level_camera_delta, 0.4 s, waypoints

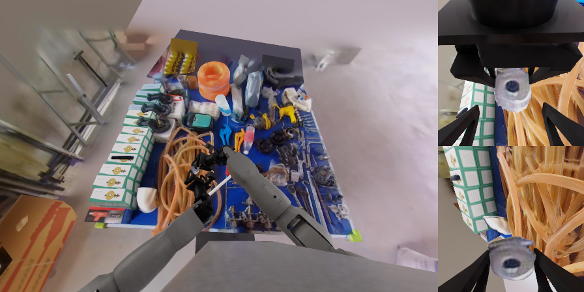R -119 756 308, -75 66 0, 66 75 -9, 49. L -117 743 255, -28 39 88, 66 74 -12, 73. Base. Head 0 60. Camera 997, 0 87 50, 100 0 0

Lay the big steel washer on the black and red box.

R500499502500501500458 L491511524500499501460 B500500500
